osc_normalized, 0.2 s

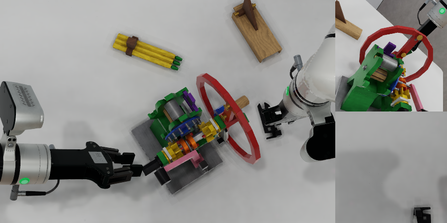R 368 -162 74, 2 -2 -100, -12 99 -2, 17. L 302 109 155, -1 -86 -51, -71 -35 60, 26. Camera 165 64 935, 27 -3 -96, -11 -99 0

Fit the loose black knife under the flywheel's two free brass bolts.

[-0.032, -0.004, -0.108, 0.000, 0.000, 0.000, 0.45, 0.000, 0.000, 0.000, 0.000, 0.000, 0.000, 0.14]
